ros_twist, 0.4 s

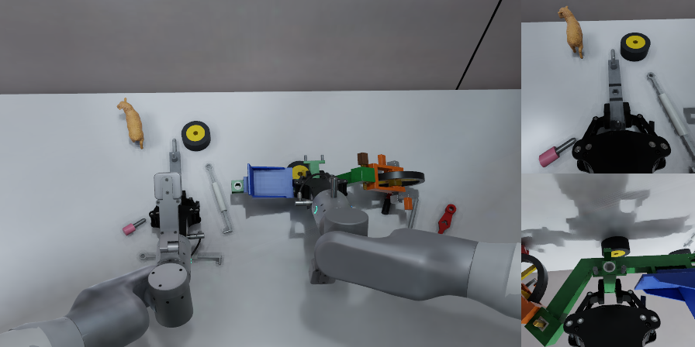R 572 -12 92, 70 8 -71, -6 100 4, 16. L 564 241 15, 86 10 -51, 11 -99 0, 20. Camera 110 81 1052, 44 0 -90, 1 -100 0

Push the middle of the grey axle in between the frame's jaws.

right_twist: {linear: {x: 0.000, y: 0.000, z: 0.000}, angular: {x: 0.00, y: 0.00, z: 0.00}}
right_gripper: {position: 0.000}
left_twist: {linear: {x: 0.001, y: -0.001, z: 0.041}, angular: {x: 0.00, y: 0.00, z: 0.00}}
left_gripper: {position: 0.000}
